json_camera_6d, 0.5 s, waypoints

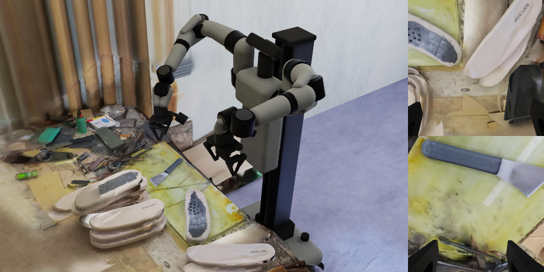R -173 -3 1939, -1 88 48, -28 45 -84, 52. L 65 89 1468, 5 81 59, 57 46 -68, 89. Base. Camera 1250, 0 -83 -56
{"right": {"position": [-0.173, -0.003, 1.939], "rotation": [0.959, 0.144, -0.244, -0.283, 0.455, -0.844], "gripper": 0.052}, "left": {"position": [0.065, 0.089, 1.468], "rotation": [0.820, -0.368, 0.438, 0.570, 0.460, -0.681], "gripper": 0.089}, "base": [0.000, 0.000, 0.000]}

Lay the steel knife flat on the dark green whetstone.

{"right": {"position": [-0.159, 0.016, 1.944], "rotation": [0.965, -0.080, 0.249, 0.257, 0.470, -0.844], "gripper": 0.054}, "left": {"position": [0.065, 0.089, 1.468], "rotation": [0.820, -0.368, 0.439, 0.570, 0.460, -0.681], "gripper": 0.089}, "base": [0.000, 0.000, 0.000]}
